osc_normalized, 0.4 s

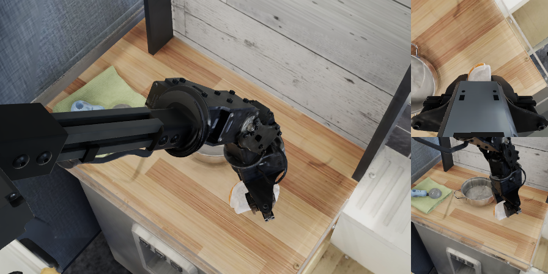R 274 -66 63, 16 -12 -98, -58 -81 0, 28. Camera 39 -176 592, 41 31 -86, 61 -79 0

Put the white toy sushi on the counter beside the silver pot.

[0.004, 0.000, -0.004, 0.002, 0.005, -0.002, 1.00]
